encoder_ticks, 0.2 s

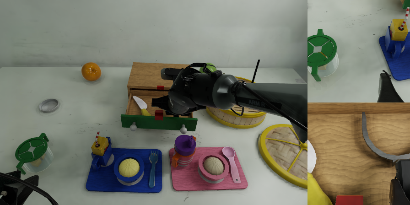R joints 37 119 -88 -33 40 62, 448 -57 97, 56 -2 -83, -6 -100 -2, 15. L joints -24 22 -16 15 33 -18, 186 249 172, 80 -20 -57, -25 -97 0, 32. Camera 12 19 520, 74 -1 -67, -1 -100 1
2468,3406,1051,1669,2507,2759,15,1780,2303,1868,2218,2421,1843,32

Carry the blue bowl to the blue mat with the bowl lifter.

2464,3413,1056,1671,2507,2757,0,1780,2303,1868,2218,2421,1843,32
